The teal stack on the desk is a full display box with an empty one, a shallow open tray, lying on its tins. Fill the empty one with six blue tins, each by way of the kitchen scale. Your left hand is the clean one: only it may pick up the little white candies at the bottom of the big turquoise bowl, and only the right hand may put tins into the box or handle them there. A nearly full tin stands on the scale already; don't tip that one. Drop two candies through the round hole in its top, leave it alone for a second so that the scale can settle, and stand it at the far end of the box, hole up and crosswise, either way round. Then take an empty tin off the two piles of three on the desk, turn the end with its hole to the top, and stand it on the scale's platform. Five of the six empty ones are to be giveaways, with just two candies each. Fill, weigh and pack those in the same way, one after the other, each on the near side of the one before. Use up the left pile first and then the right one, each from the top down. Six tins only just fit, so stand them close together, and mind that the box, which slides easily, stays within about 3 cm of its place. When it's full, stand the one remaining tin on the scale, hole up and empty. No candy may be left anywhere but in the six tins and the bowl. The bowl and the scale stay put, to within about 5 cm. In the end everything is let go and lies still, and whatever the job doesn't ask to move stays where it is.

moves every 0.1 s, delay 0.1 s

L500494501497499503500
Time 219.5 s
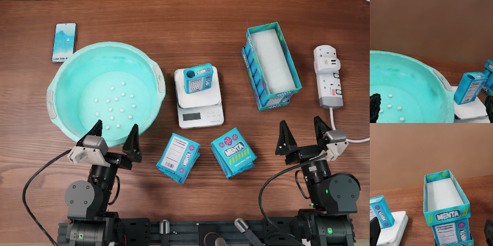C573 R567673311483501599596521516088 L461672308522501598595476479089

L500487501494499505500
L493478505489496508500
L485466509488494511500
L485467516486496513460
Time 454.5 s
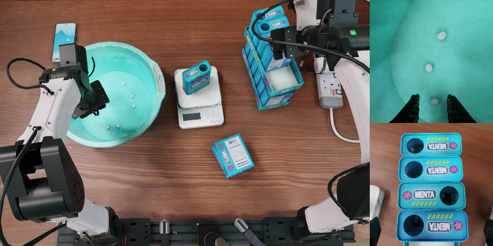C573 R562665362484580558596499528087 L435707330493599512588500548023

L493503508498501496500
L497500509502501497500
L499498510504500498500
L500499509504500498500
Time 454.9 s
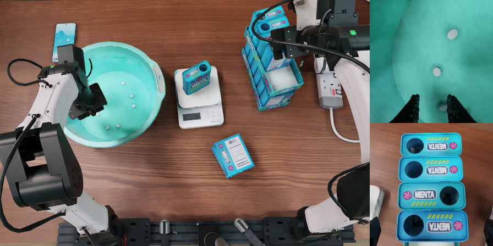C573 R562665362484580558596499528087 L433710329494600507589502546023

L500502506503499498500
L501505504502499497500
L501507501502499497500
L502508500501499497500
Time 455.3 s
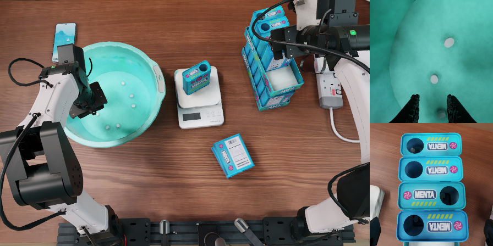C573 R562665362484580558596499528087 L433713330494599509589501546023

L501505500501499497500
L501501502501499497500
L501499502502499497500
L501498503502499497500
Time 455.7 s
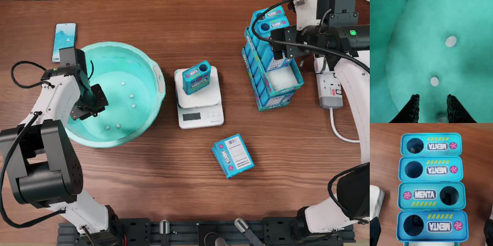C573 R562665362484580558596499528087 L433714330494600508589501546023

L501498502502499497500
L501498502502499498500
L500498502
L500498502
L500498501
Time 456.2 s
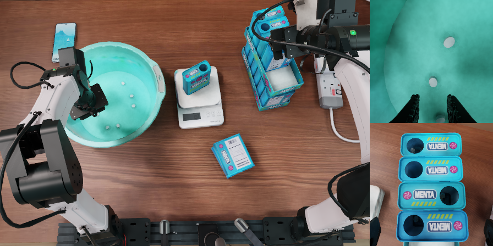C573 R562665362484580558596499528087 L433714330496600509589499546023

L500498501
L500498501
L500498501
L500498501
L500498501
L499505501
L499510501
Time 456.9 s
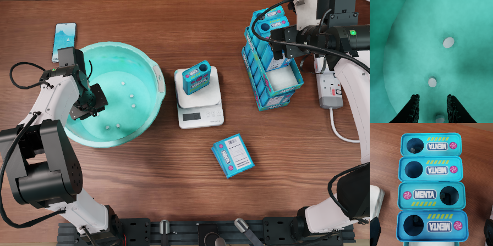C573 R562665362484580558596499528087 L433714331496599510589499546023

L500512498
L500514496
L500514497
L500515496497499499500
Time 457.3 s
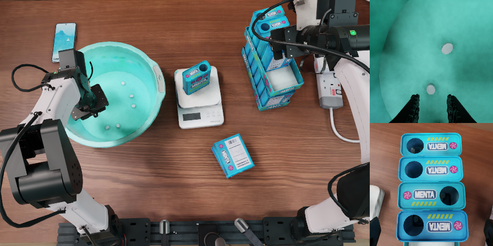C573 R562665362484580558596499528087 L433716331496599512589498546023

L500516496497499499500
L500516496497499499500
L500516496497500499500
L501514496497500499500
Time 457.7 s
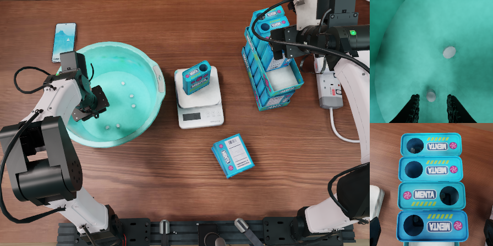C573 R562665362484580558596499528087 L433719331496599512589498546023

L501511496497500499500
L501509496
L500508497
L500508497
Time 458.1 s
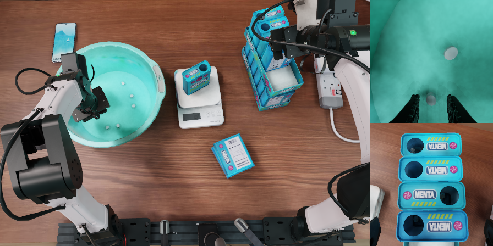C573 R562665362484580558596499528087 L433720331496599512589498546023

L501507496
L501506497
L500503498
hold
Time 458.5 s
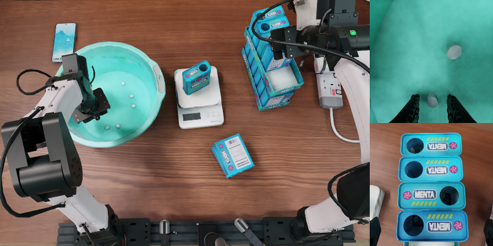C573 R562665362484580558596499528088 L433721330497599510588498547023

hold
hold
hold
L500500500500500500478
L500500500500500500478
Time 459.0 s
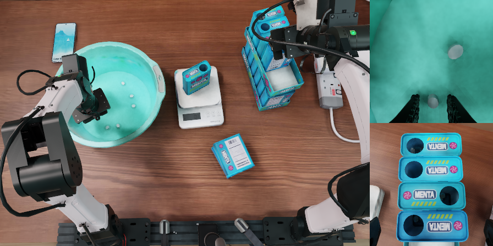C573 R562665362484580558596499528088 L433722330497599510588498547008

L500500500500500500493
L500500500500500500493
L500500500500500500493
L501485507502501503493
L502470514505503505493
L505458513505505505493
L506448514507506505493
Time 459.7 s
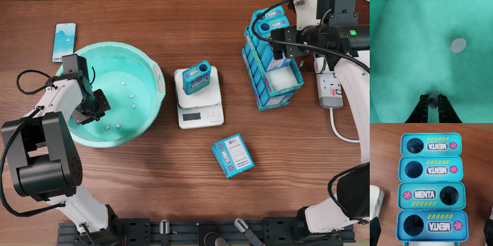C573 R562665362484580558596499528088 L434720329497600506589500546008

L520439519510508505493
L533436522512510504493
L547439525513512503493
L553441525513512503493
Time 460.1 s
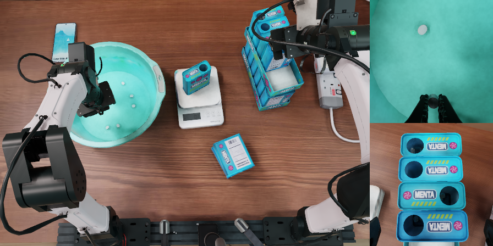C573 R562665362484580558596499528088 L444706332497599511594499535008

L550452523511509503493
L544461521509507502493
L538468518508506502493
L537470517507505502493
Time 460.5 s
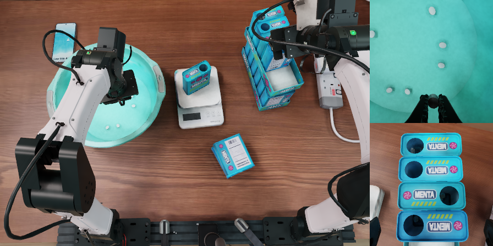C573 R562665362484580558596499528088 L460696337498598518597497523008

L539472517507506502493
L540473517507506502493
L527478513506504502493
L528478513506503502493
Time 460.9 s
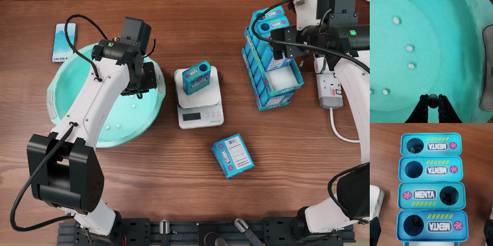C573 R562665362484580558596499528088 L472690340500598522599497515008

L531477513505504502493
L540475516507506502493
L530479513506504501493
L530480512506504501493
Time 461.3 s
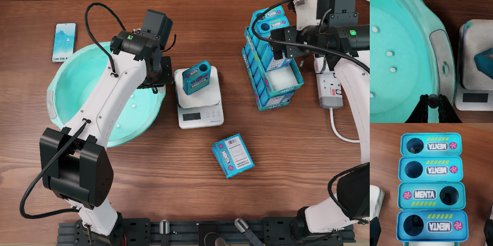C573 R562665362484580558596499528088 L483687343501597524600497508008

L533480512506505501493
L542478514506507501493
L533481510505505500493
L533483511506506500493
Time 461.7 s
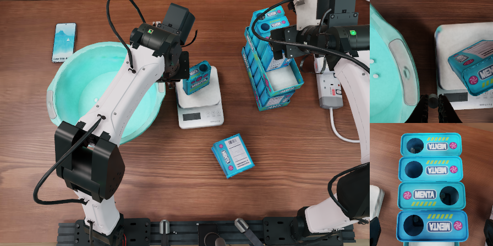C573 R562665362484580558596499528088 L494684346503596526600497500008

L535484511506508501493
L543483512507510501493
L534486508506508501493
L527490513507507501493
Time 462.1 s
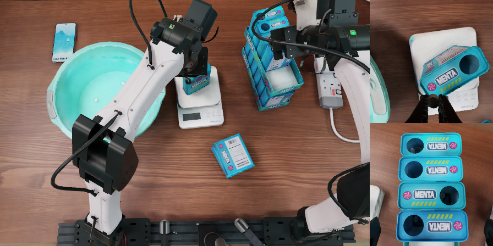C573 R562665362484580558596499528088 L505682348506596529600496492008

L522492517508506500493
L522493519509506500493
L520493515508505500493
L514495509506504501493
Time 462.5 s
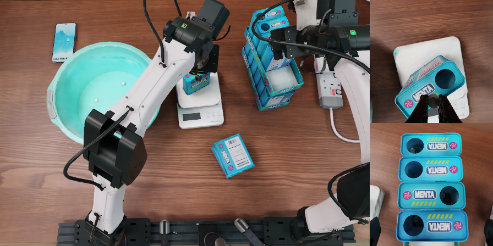C573 R562665362484580558596499528088 L510684352508594532599496488008

L510496506504503501493
L507498504503502502493
L507500503502501502493
L507500503503501502493
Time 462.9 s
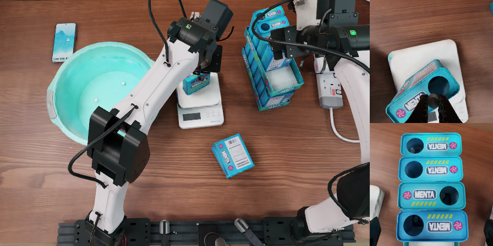C573 R562665362484580558596499528088 L511686353508595531599496487008

L507500503503501501493
L506500502503501501493
L504501499
L503502498
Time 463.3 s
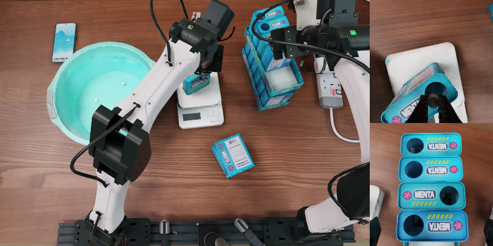C573 R562665362484580558596499528088 L512687354508594533599496487008

L503500498
L504498499
L504498499
L504498499
L503498499
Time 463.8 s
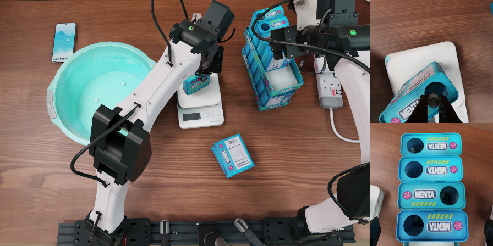C573 R562665362484580558596499528088 L512688353508594533599497486008

L502498500
hold
hold
hold
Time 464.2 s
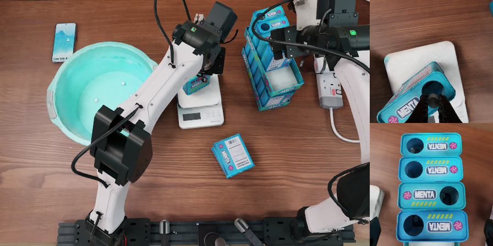C573 R562665362484580558596499528088 L512688353507594533599498486008

hold
hold
L501499500500500500515
L500499501500500500515
L500499501500500500512
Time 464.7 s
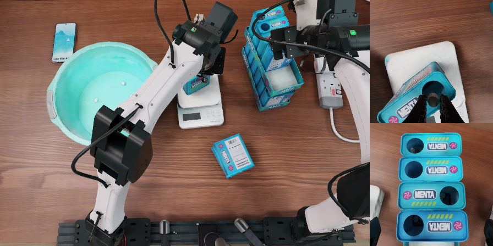C573 R562665362484580558596499528088 L513688353507594533599498486021

hold
L500498501
L500497501
L500498501
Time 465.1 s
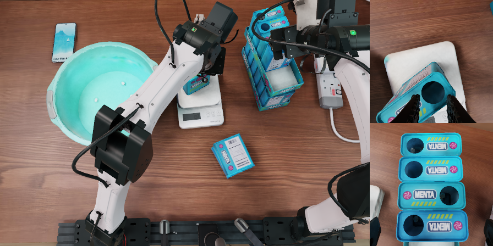C573 R562665362484580558596499528088 L513688353507594533599498486022

hold
L494489502499500498500
L488479505498500497500
L478478500497501497500
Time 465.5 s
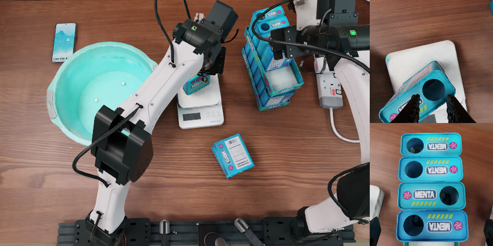C573 R562665362484580558596499528088 L512685353506595532599498486022

L467483495496501498500
L465490489495502499500
L462489489498503498500
L460488490500503496500
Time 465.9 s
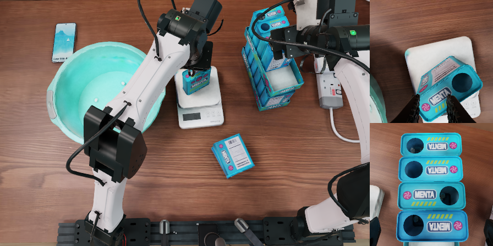C573 R562665362484580558596499528088 L502683352505596527599499486022

L462490493501503496500
L461494492501504497500
L461499489499504498500
L460502487498505498500
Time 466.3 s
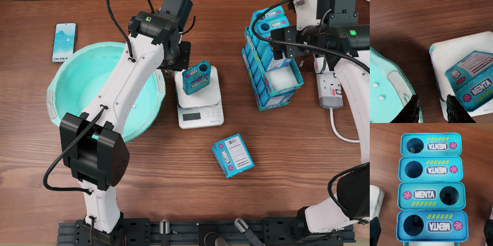C573 R562665362484580558596499528088 L488683351506596527599498486022

L459503488499504498500
L459503488499505498500
L461503487499505498500
L461504488499505498500
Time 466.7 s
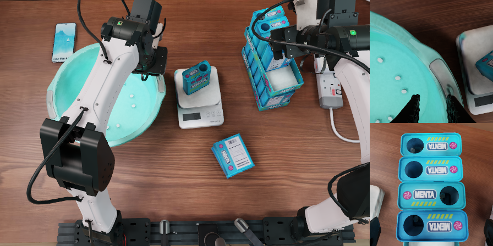C573 R562665362484580558596499528088 L474686349505597523599498485022

L461506488499505498500
L463507488499505498500
L463508487500505498500
L463508487500505498500
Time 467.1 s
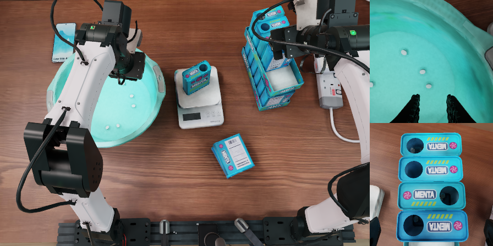C573 R562665362484580558596499528088 L460691348505598520599498484022

L463508487500505498500
L465512488499505498500
L468516487498505498500
L469520487497505498500
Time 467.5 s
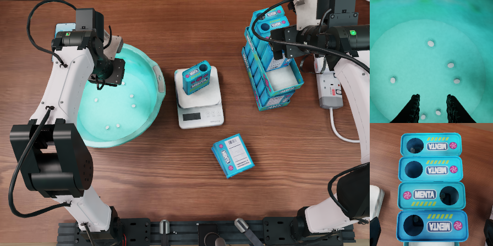C573 R562665362484580558596499528088 L447695345505598518598498482022

L478518489497504498500
L478523489496505498500
L478527489495505498500
L476529487495504497500
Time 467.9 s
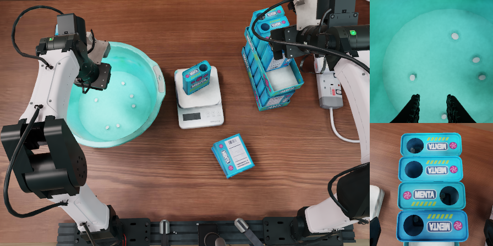C573 R562665362484580558596499528088 L438700344504599516598499480022

L482523488496504497500
L490521490497504498500
L495521492497504499500
L497522491496503499500
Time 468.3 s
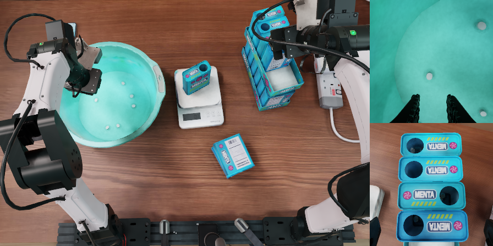C573 R562665362484580558596499528088 L432705343504599513597499477022

L496522489495502499500
L495519490496501500500
L494516490497501500500
L496516491
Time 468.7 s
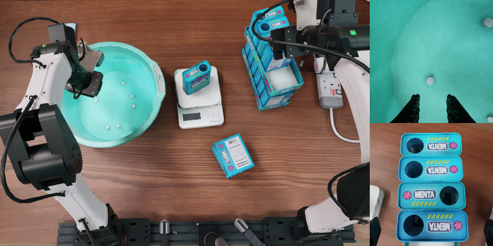C573 R562665362484580558596499528088 L432709343504599511597499475022

L497516491
L498517492
L498515491497499499500
L498512491
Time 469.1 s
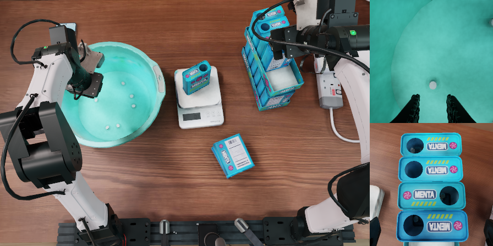C573 R562665362484580558596499528088 L431711344503599511597500475022

L499509490
L499509491
L499509491
L499508491
L499506492
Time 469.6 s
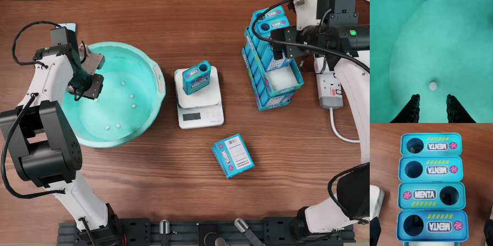C573 R562665362484580558596499528088 L431713342503599510597499475022

L499503496
hold
hold
hold
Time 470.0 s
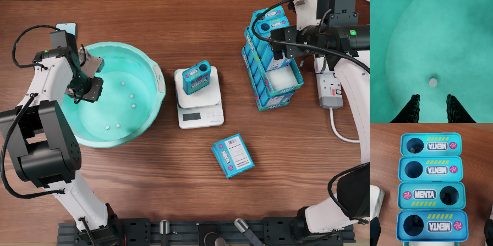C573 R562665362484580558596499528088 L431714341503600509597499476022

L500506500
L500511500
L500512499
L501513498
L501512499
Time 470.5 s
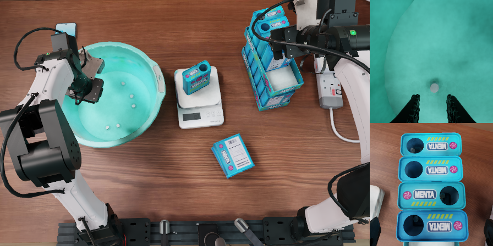C573 R562665362484580558596499528088 L430716342503599510597499476022

L501512499
L501511499
L501511498
L501511498
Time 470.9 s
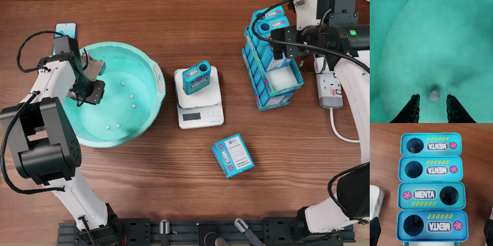C573 R562665362484580558596499528088 L430719342503599510597499476022

L501509499
L501506499
L501504499
L501503499
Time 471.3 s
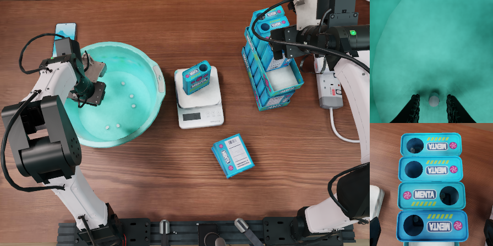C573 R562665362484580558596499528088 L430721341503599510597499476022

L501503499
L500502500
L500502500
hold
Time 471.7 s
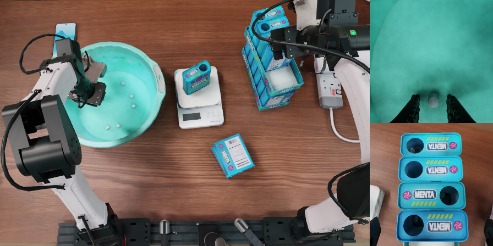C573 R562665362484580558596499528088 L431722341503600509597499476022

hold
hold
L500499501501501500478
L500499501501501500478
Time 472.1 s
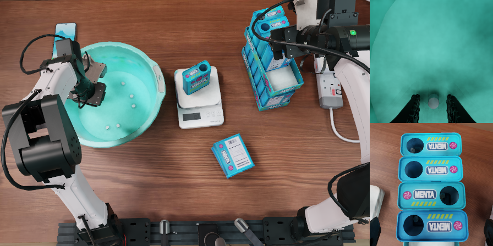C573 R562665362484580558596499528088 L430722341503600509597499476008

L501499500500500500494
L501499499500500499494
L501499500500500499494
L507483507503500499494
L513468515506501499494
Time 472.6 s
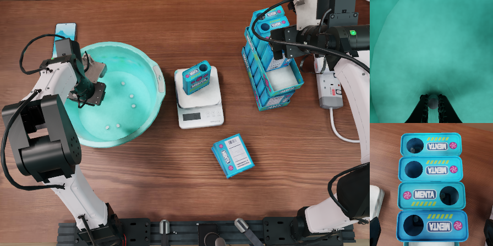C573 R562665362484580558596499528088 L430722341504600509597499475008

L515457513506501498494
L514446514508501499494
L528438515511503499494
L540435517512504498494
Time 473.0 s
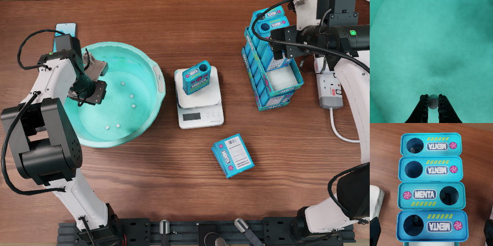C573 R562665362484580558596499528088 L434713340506600507596496474008

L554437518512505498494
L559441518512504497494
L559445516512502499493
L557448514511501500493
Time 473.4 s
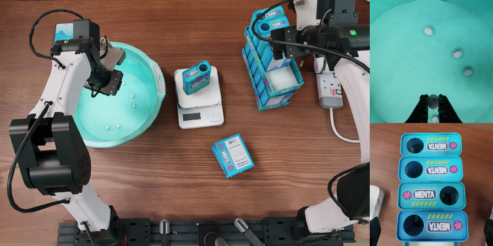C573 R562665362484580558596499528088 L452700343509599513594496465008

L552456513510500500493
L546464513508499500493
L540471511506498500493
L540472511507498500493
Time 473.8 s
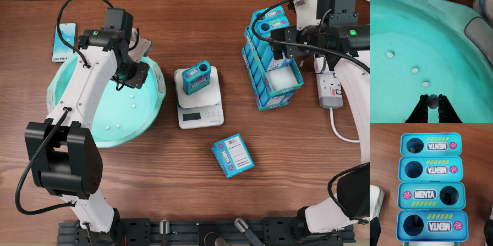C573 R562665362484580558596499528088 L469691345511598517592497461008

L541475511506499500493
L542478509505500500493
L529483509504499500493
L529483508505499500493
